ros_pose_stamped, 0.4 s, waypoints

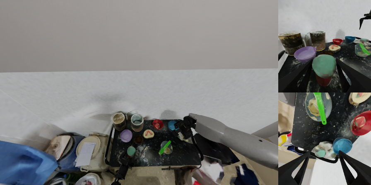R 470 -284 163, 1 1 -100, 90 43 1, 84. L 352 120 103, 92 -38 -6, -38 -93 0, 65. Base. Camera 157 59 897, 74 0 -67, 0 -100 0
right_pose: {position: {x: 0.4697, y: -0.2838, z: 0.1630}, orientation: {x: 0.534, y: 0.846, z: 0.007, w: 0.002}}
right_gripper: {position: 0.0839}
left_pose: {position: {x: 0.3519, y: 0.1201, z: 0.1035}, orientation: {x: 0.714, y: -0.142, z: 0.673, w: 0.131}}
left_gripper: {position: 0.0654}
base: {forward: 0.0000, left: 0.0000, turn_left: 0.000}

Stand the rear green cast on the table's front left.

right_pose: {position: {x: 0.4840, y: -0.3346, z: 0.1606}, orientation: {x: 0.611, y: 0.792, z: 0.006, w: 0.003}}
right_gripper: {position: 0.0847}
left_pose: {position: {x: 0.3511, y: 0.1163, z: 0.0933}, orientation: {x: 0.723, y: -0.102, z: 0.676, w: 0.100}}
left_gripper: {position: 0.0249}
base: {forward: -0.0001, left: 0.0000, turn_left: 0.000}
